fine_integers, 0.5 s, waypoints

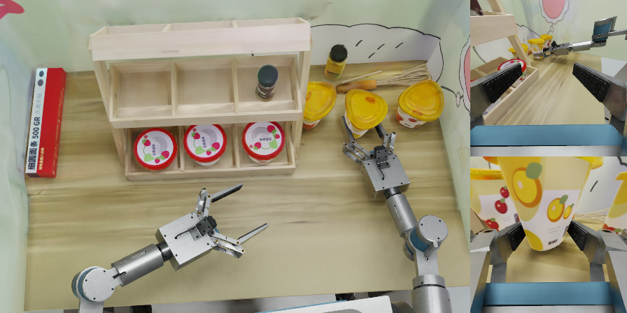R 538 -332 37, 96 10 -24, 10 -100 -1, 65. L 326 -39 162, 38 -86 -35, -92 -40 -1, 92. Camera 59 40 1277, 32 -5 -95, -14 -99 0
53787,-33163,3712,-24245,-1119,-18875,6500,32608,-3918,16176,18127,-11937,12647,9154

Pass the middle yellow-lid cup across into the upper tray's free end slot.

50111,-33417,7419,-24259,-1102,-18898,5929,32608,-3928,16182,18136,-11921,12663,9308
